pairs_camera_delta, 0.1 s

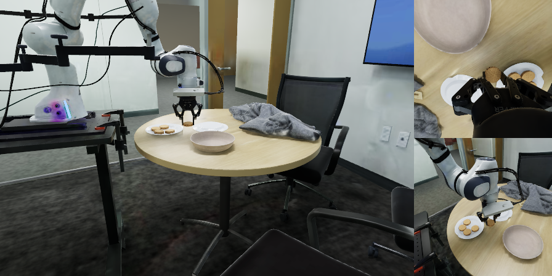R -90 -72 1242, 0 94 34, -100 1 -5, 46. Camera 415, 0 -94 -34

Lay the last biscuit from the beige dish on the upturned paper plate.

position x=-27 y=-8 z=+31 rotation rx=+0.0 ry=-8.5 rz=-3.6 grip=-40
